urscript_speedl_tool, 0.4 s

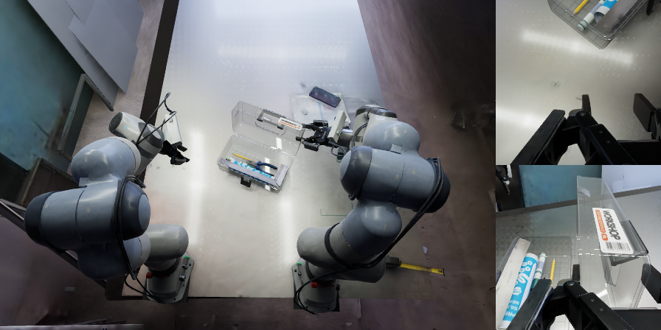R 229 992 670, -85 33 41, 43 -2 90, 67. L -248 1037 584, 47 87 15, 30 0 -95, 50. Camera 1214, 1 89 46, 100 -1 0

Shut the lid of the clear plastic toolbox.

speedl(in_tool([0.009, -0.159, -0.002, -0.35, 0.01, -0.96]), a=5) # right
rq_move(176) # right
speedl(in_tool([0.000, 0.000, 0.000, 0.00, 0.00, 0.00]), a=5) # left
rq_move(110) # left
